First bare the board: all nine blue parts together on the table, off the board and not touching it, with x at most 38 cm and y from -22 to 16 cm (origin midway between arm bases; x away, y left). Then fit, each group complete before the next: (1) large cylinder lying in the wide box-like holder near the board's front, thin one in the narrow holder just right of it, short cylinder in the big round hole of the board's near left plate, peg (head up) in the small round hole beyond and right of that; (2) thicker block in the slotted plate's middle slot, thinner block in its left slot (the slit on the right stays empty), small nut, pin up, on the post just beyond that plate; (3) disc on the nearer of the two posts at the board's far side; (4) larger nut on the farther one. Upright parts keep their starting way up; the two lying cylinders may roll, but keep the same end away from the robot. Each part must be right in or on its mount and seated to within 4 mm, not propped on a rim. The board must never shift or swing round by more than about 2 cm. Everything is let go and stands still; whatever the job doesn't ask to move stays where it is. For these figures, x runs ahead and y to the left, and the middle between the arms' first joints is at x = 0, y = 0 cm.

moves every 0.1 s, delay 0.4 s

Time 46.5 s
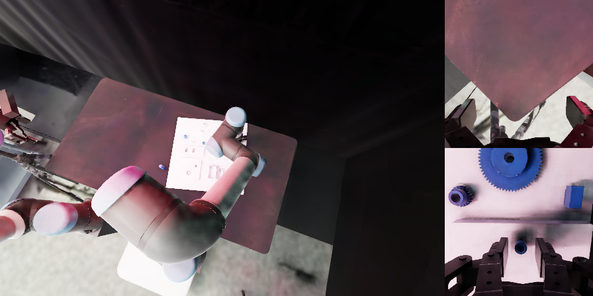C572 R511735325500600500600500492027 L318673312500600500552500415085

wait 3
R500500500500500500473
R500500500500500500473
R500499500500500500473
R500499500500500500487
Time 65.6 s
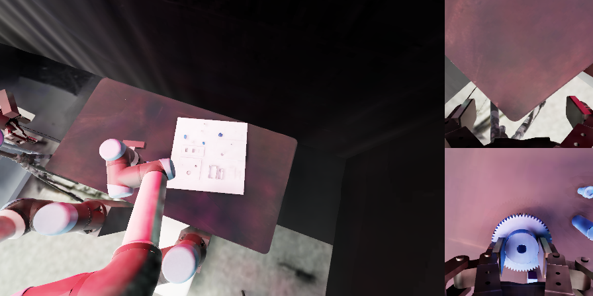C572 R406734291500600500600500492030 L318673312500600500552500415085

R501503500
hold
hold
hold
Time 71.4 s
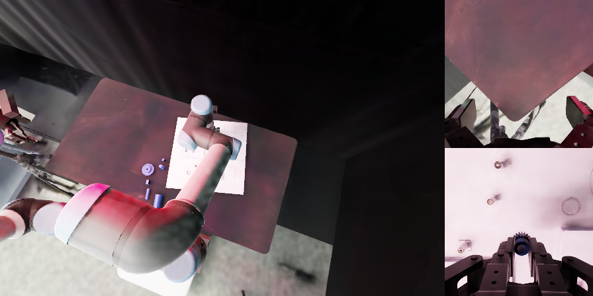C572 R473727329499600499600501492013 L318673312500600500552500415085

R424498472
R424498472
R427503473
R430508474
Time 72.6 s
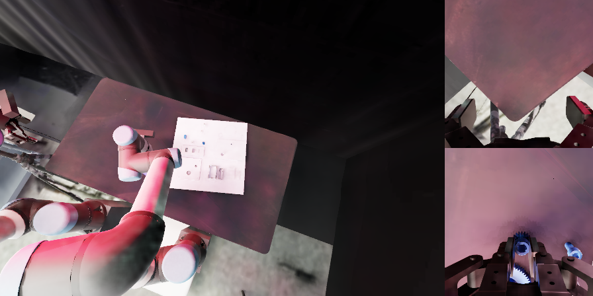C572 R411737306500600500600500492013 L318673312500600500552500415085

hold
hold
R500500500500500500514
R500499500500500500512
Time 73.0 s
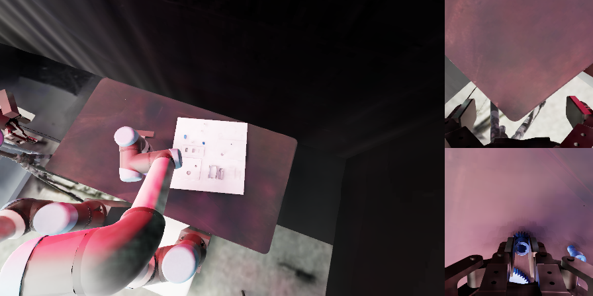C572 R411739306500600500600500492013 L318673312500600500552500415085

R501487501500500500512
R502475501500500500505
R523472518
R544477534
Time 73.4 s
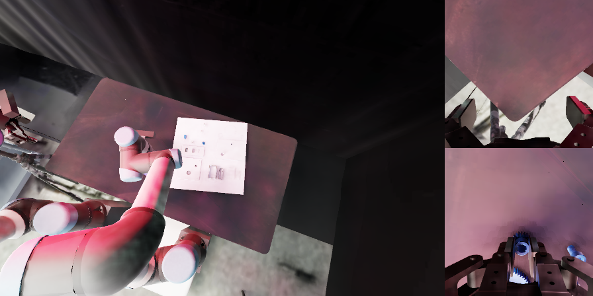C572 R411739306500600500600500492020 L318673312500600500552500415085

R563487548
R566493549
R566499548
R563499546
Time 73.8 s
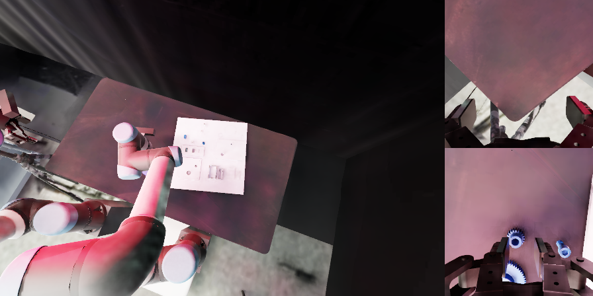C572 R418731311500600499600500492025 L318673312500600500552500415085

R549500536
R536501527
R517501513
R508500506
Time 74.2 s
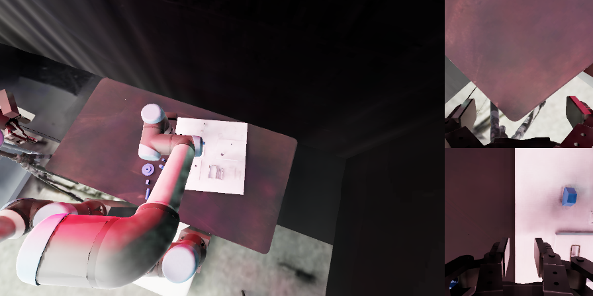C572 R441730328500600500600500492025 L318673312500600500552500415085

R501499501
R501499501
hold
hold
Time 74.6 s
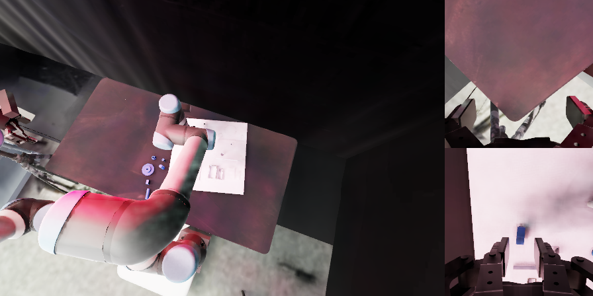C572 R450731335500600500600500492025 L318673312500600500552500415085

R499511500500506500500
R497523500500512500500
R497523499500510500500
R498514499500504500500
R499505499
R499503499
R499501499
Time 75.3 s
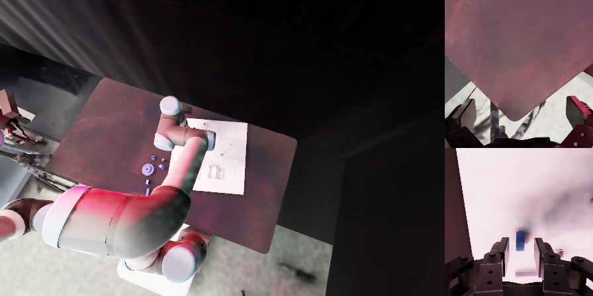C572 R450736335500600500598500481025 L318673312500600500552500415085

R499501499
hold
hold
hold
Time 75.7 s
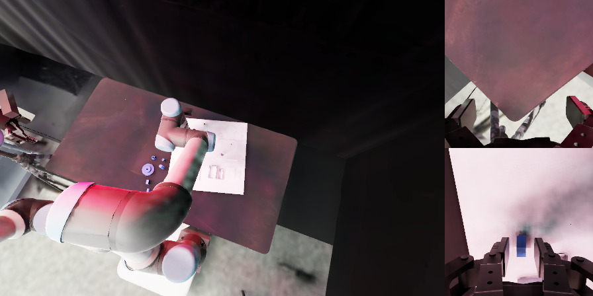C572 R450737335500600500598500482025 L318673312500600500552500415085

hold
R499500499500500500475
R499500499500500500475
R499500500500500500475
R500499500500500500489
R500485500500500500491
R500472499500500500491
R492460484501499500491
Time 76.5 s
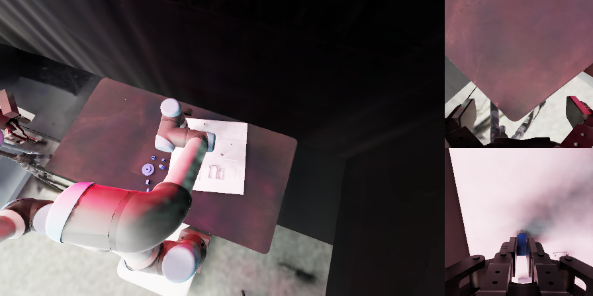C572 R450737335500600500598500482008 L318673312500600500552500415085

R484457469501498500491
R473470450501497499491
R469486442500497500491
R466498435500497500491
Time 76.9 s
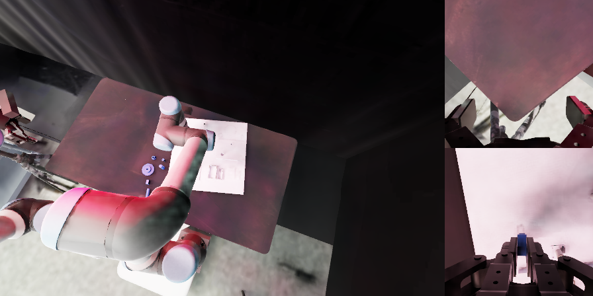C572 R449730333500600499598500482008 L318673312500600500552500415085

R466497435501496500491
R466498435501496500491
R466498435501496500491
R470512443
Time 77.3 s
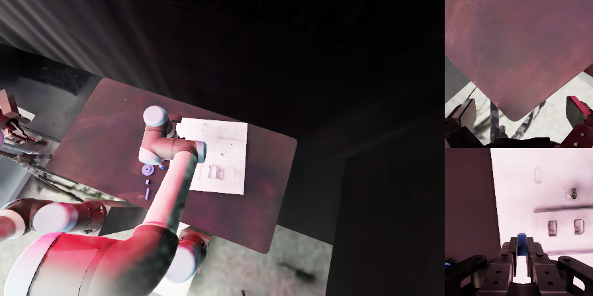C572 R439723313500600499599500485008 L318673312500600500552500415085

R474525450500497500491
R485534471
R493533487
R499525499
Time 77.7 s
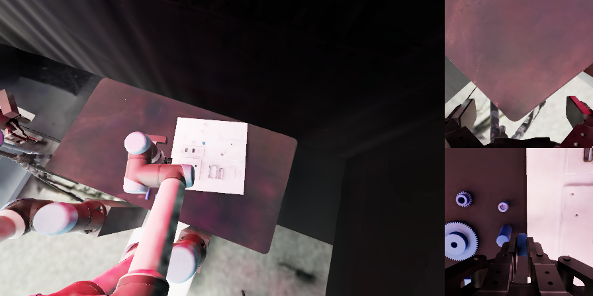C572 R426724289500600500600500490008 L318673312500600500552500415085

R499518499
R500508500
R500506500
hold
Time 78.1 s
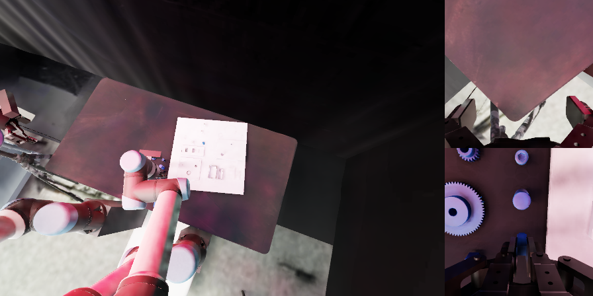C572 R423736281500600499600500492008 L318673312500600500552500415085

hold
hold
hold
R500499500501500500520
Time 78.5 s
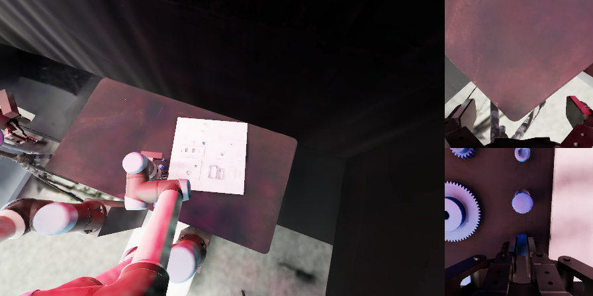C572 R423739281500600499600500492008 L318673312500600500552500415085

R500499500501500500520
R500488500500500500520
R500477500500500500512
R514465513
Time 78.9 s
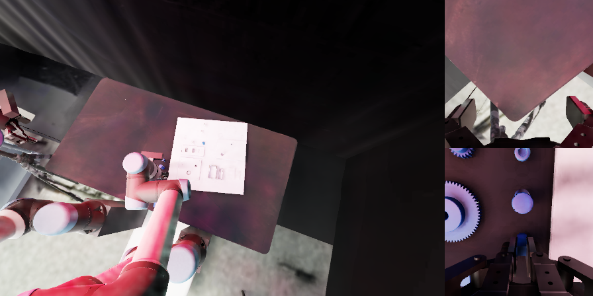C572 R423739281500600500600500492008 L318673312500600500552500415085

R528462526
R547474542
R555489549
R561499554
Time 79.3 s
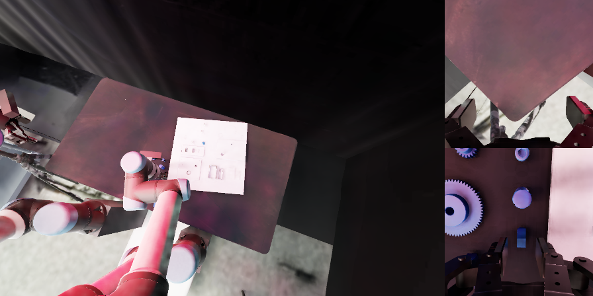C572 R424732282500600500600500492029 L318673312500600500552500415085

R561498554
R561498554
R561499553
R558502550
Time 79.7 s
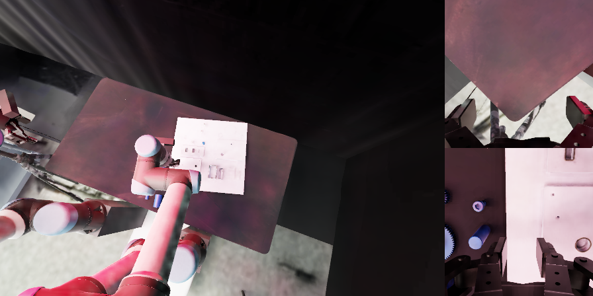C572 R442726298500600500600500492029 L318673312500600500552500415085

R555505547
R538512533
R524518521
R509514508
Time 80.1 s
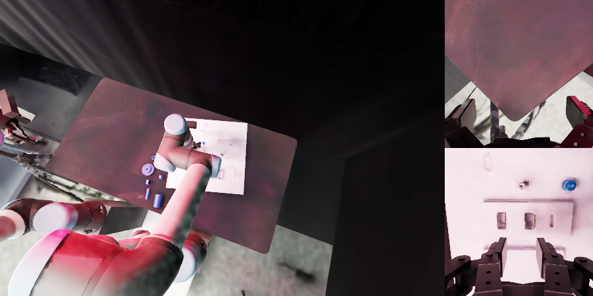C572 R464726318500600500600500492029 L318673312500600500552500415085

R505505504
R501499501
R501499501
R501499501
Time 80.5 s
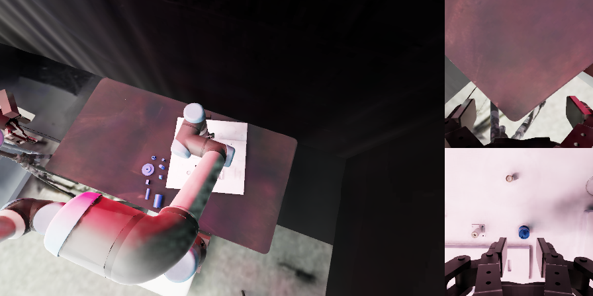C572 R474732327500600500600500492029 L318673312500600500552500415085

R501499501
R501499501
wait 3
R500507500
R499515500
R498519499
R498517499
R498513498
R498510499
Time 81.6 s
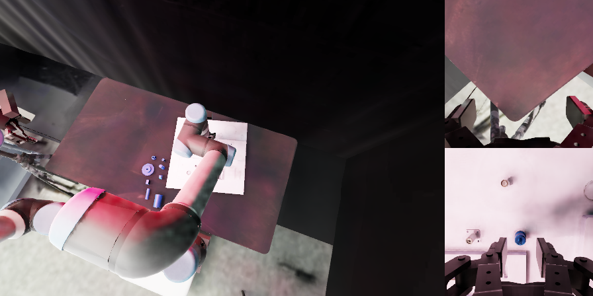C572 R475734327500600500600500492029 L318673312500600500552500415085

R498506498
R498504499
R498502499
R498501499
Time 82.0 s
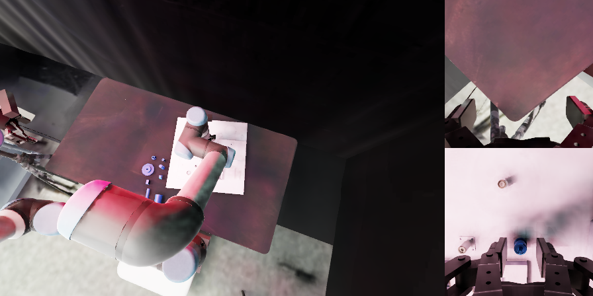C572 R474738327500600500600500492029 L318673312500600500552500415085

hold
hold
hold
hold
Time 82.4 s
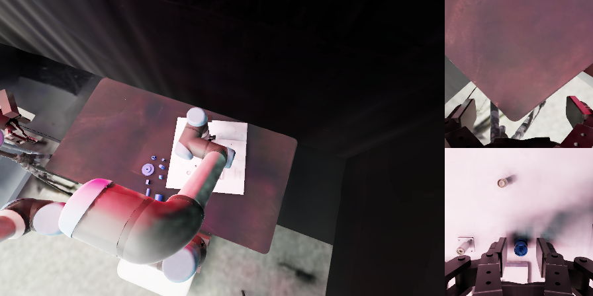C572 R474739327500600500600500492029 L318673312500600500552500415085

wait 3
R500500500500499500471
R500500500500499500471
R500500500500500500472
R500499500500500500486
R499486500500500500488
R497474499500500500488
R474471495500500500488
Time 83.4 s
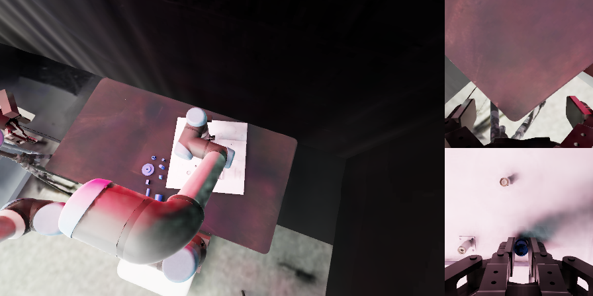C572 R474739327500600500600500492011 L318673312500600500552500415085

R452477491
R434487488
R431494487
R428499486
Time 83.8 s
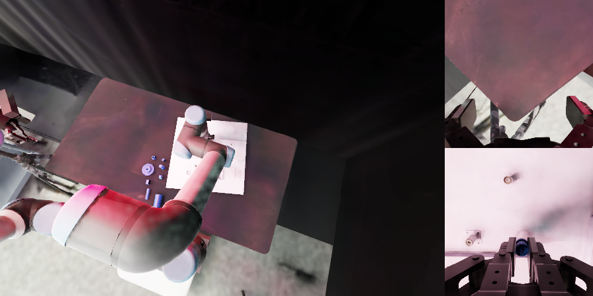C572 R472733326500600500600500492011 L318673312500600500552500415085

R428499486
R428499486
R428500486
R428500486
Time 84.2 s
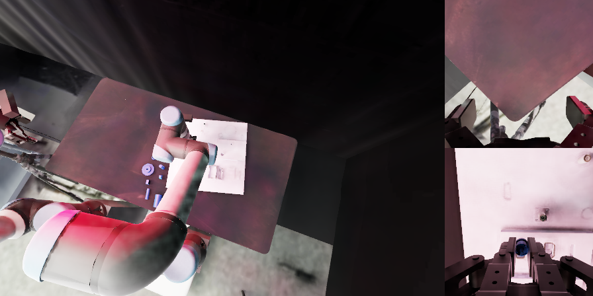C572 R446730321500600500600500493011 L318673312500600500552500415085

R428500487
R432505488
R436510488
R459521492
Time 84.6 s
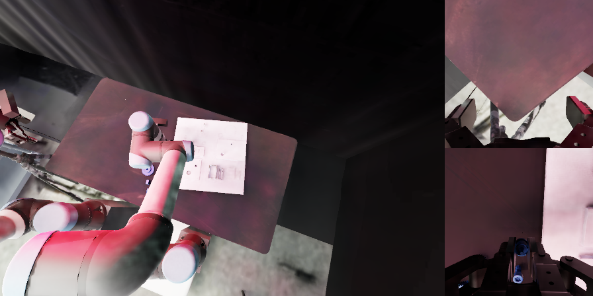C572 R420730315500600500600500493011 L318673312500600500552500415085

R478527496
R495525500
R498518500
R500510501
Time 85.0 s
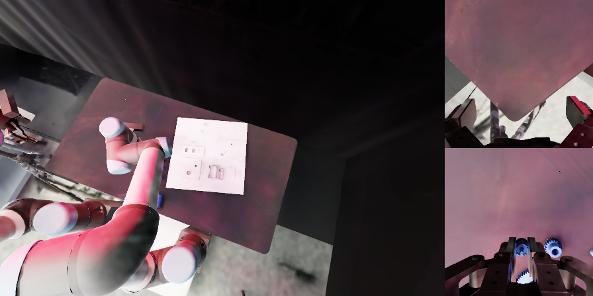C572 R397733310500600500600500493011 L318673312500600500552500415085

R501507500
R501504500
R501502500
hold
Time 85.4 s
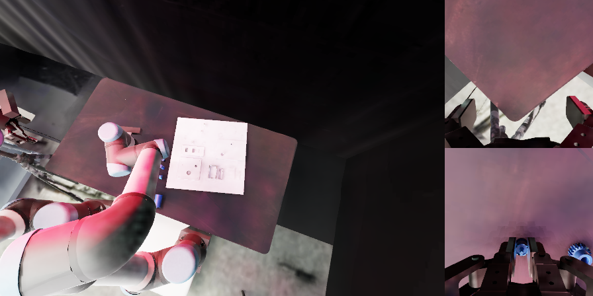C572 R396740310500600500600500493011 L318673312500600500552500415085

hold
R500501501500501500537
R500500501500501500537
R500489501500500500537
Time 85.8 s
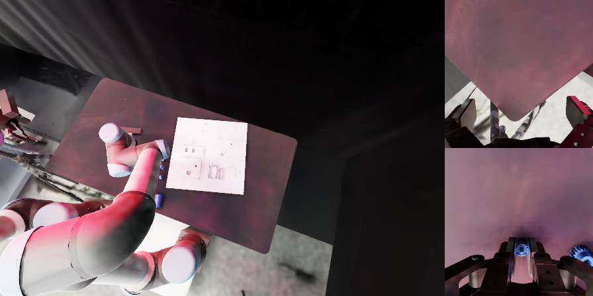C572 R396741310500600500600500493011 L318673312500600500552500415085

R501477501500500500527
R511471480500500500516
R521474460
R532484439
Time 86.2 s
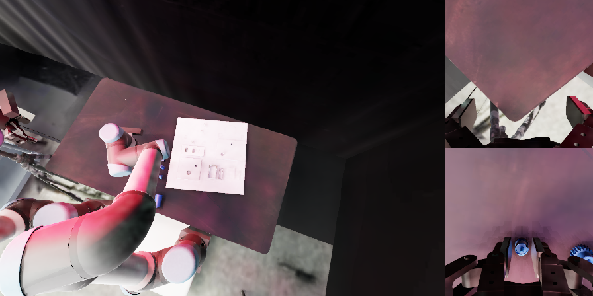C572 R396740310500600500600500492032 L318673312500600500552500415085

R535493434
R537499430
R536499430
R535498434
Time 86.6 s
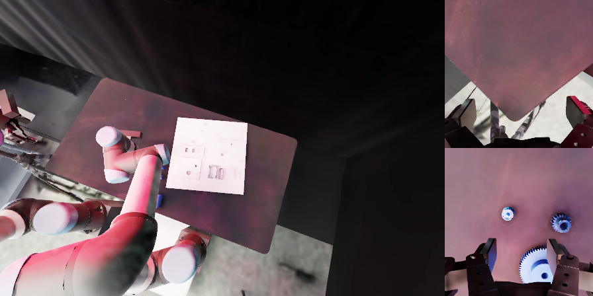C572 R402731298500600499600500492048 L318673312500600500552500415085

R533498437
R526500452
R519502465
R509501484
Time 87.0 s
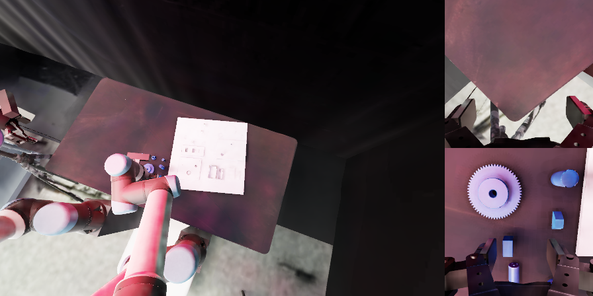C572 R415731271500600499600500492048 L318673312500600500552500415085

R504500494
hold
hold
hold
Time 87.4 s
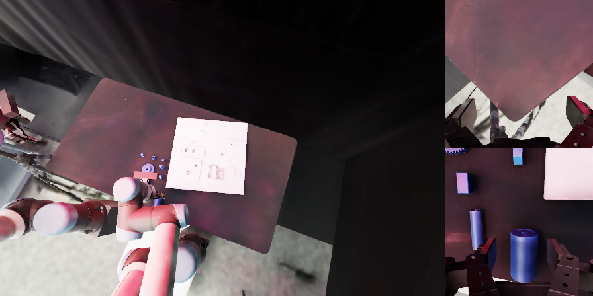C572 R423732257500600500600500492048 L318673312500600500552500415085

R499505491
R497509482
R497516484
R499520494
R500517500
R500511500
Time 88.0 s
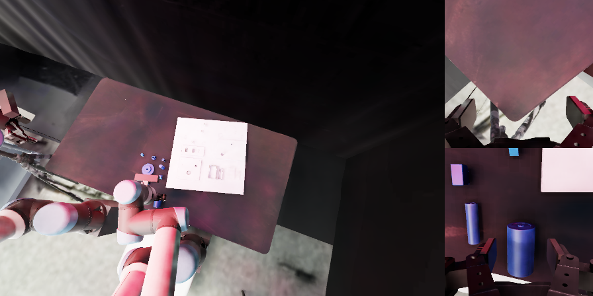C572 R423733254500600499600500492048 L318673312500600500552500415085

R500504499
R500502499
hold
hold
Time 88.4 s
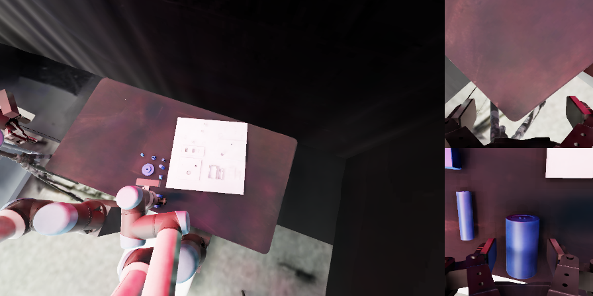C572 R422739253500600500600500492048 L318673312500600500552500415085

hold
R500500500500500500460
R500500500500500500460
R500500500500500500460
R500499500500500499466
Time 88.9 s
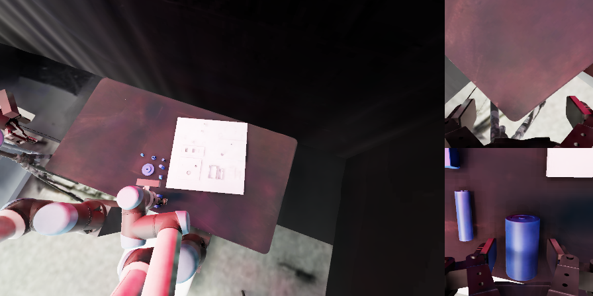C572 R422739252500600500600500492048 L318673312500600500552500415085

R501483500500500500470
R502470502501500500470
R524463514501500500470
R544470526
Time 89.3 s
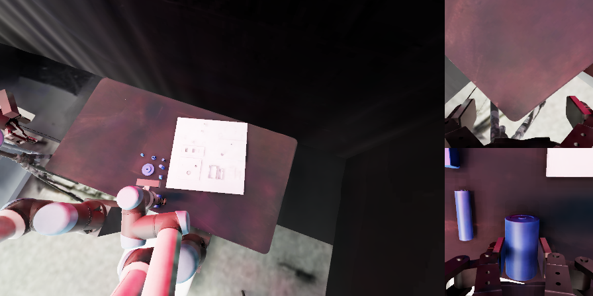C572 R422739252500600500600500492030 L318673312500600500552500415085

R564482536
R567491538
R570498538
R570497538
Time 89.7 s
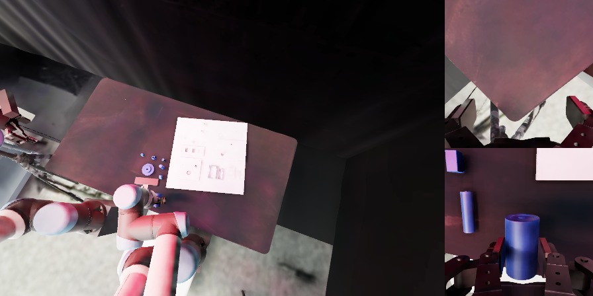C572 R430729256500600499600500492030 L318673312500600500552500415085

R571497539
R571497539
R567499537
R564500535
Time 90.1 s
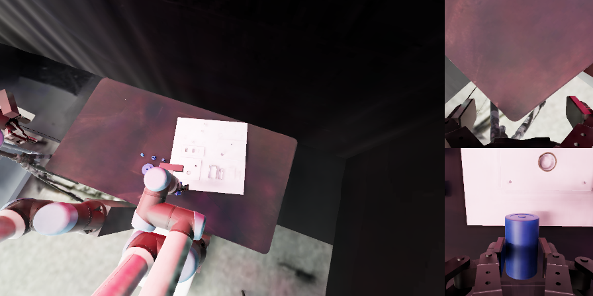C572 R454726270500600500600500492030 L318673312500600500552500415085

R548505526
R535510519
R515512508
R507511504
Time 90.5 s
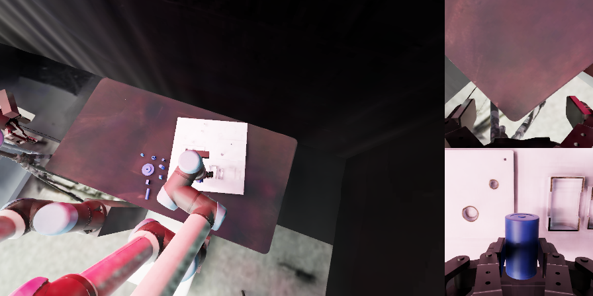C572 R479726283500600500600500492030 L318673312500600500552500415085

R501505501
R501502501
hold
hold
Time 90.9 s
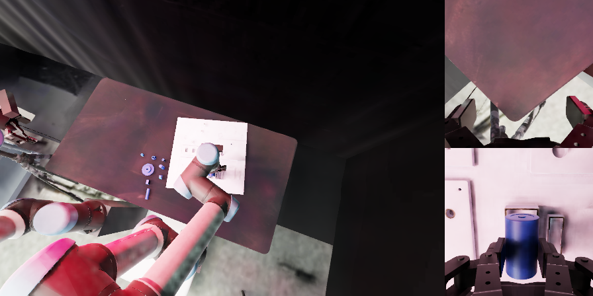C572 R487730288500600500600500492030 L318673312500600500552500415085

hold
R500501500
R500501499
R500502498
R500502498
R500503499
R500503500
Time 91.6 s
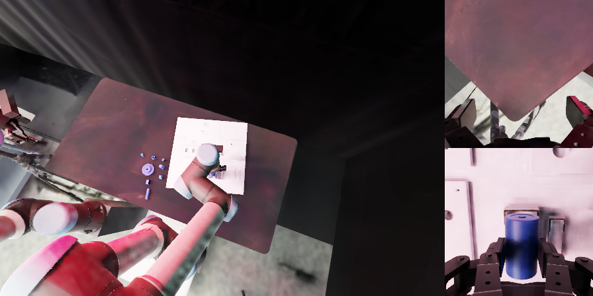C572 R487730288500600500600500492030 L318673312500600500552500415085

R500503500
R500503499
R499503499
R499504499
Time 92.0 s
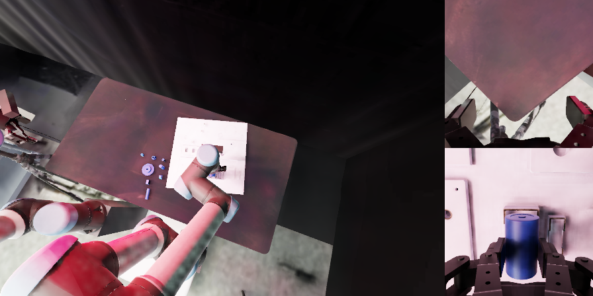C572 R487731288500600500600500492030 L318673312500600500552500415085

R500504499
R500503499
R499503499
R499503499
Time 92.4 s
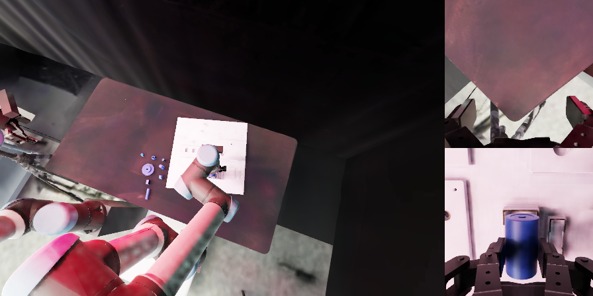C572 R487732288500600500600500492030 L318673312500600500552500415085

R499504499
R500504499
R500504499
R500503500
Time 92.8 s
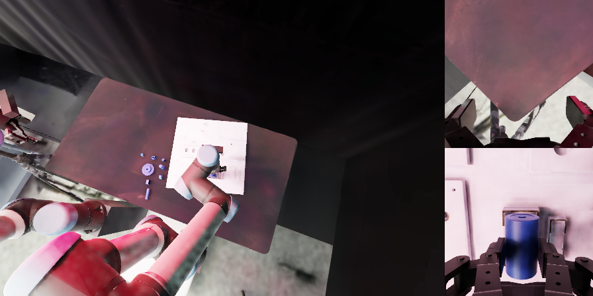C572 R487733288500600500600500492030 L318673312500600500552500415085

R499503500
R499503499
R499503499
R500503499
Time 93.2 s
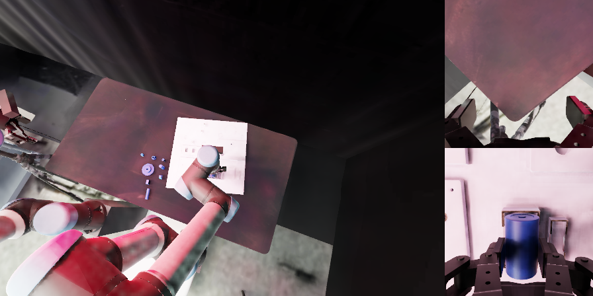C572 R487734288500600500600500492030 L318673312500600500552500415085

R500504500
R499504500
R499504499
R499503499
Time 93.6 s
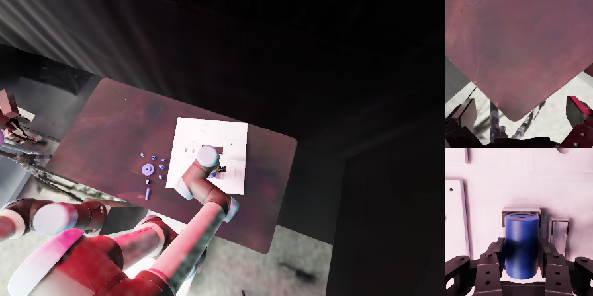C572 R487735288500600500600500492030 L318673312500600500552500415085

R499503499
R499503499
R500504499
R500504499
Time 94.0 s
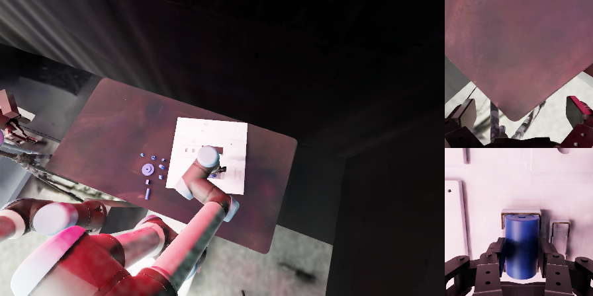C572 R487736288500600500600500492030 L318673312500600500552500415085

R500503499
hold
hold
hold
